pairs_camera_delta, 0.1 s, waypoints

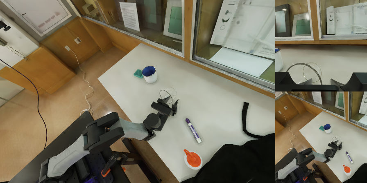R 205 46 618, 53 -82 23, 79 36 -50, 46. Camera 617, -33 -52 -79

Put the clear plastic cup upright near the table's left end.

rotation rx=-0.2 ry=-0.1 rz=+0.5 grip=-41
